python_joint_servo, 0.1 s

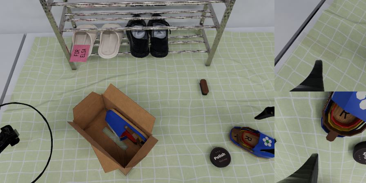R joints -36 83 -54 26 68 46, 247 -369 125, 21 36 -91, -98 6 -21, 99. L joints 35 53 -44 -5 44 6, 221 442 211, 56 34 -75, 53 -85 1, 80. Camera 6 50 777, 54 -2 -84, -3 -100 0
right.servo_j([-0.630, 1.454, -0.944, 0.459, 1.195, 0.795])
right.gripper.move(0.099)
left.servo_j([0.606, 0.918, -0.766, -0.092, 0.760, 0.098])
left.gripper.move(0.080)

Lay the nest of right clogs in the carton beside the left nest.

right.servo_j([-0.750, 1.548, -0.954, 0.489, 1.221, 0.853])
right.gripper.move(0.100)
